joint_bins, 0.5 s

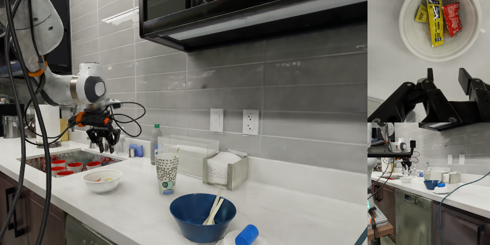R joints 27 10 10 -116 -5 142 10, 527 386 150, 23 15 -96, -52 85 1, 42. Camera 107 -428 344, 73 67 -9, 68 -74 0

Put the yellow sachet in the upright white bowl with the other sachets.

126 128 129 126 128 131 127 120
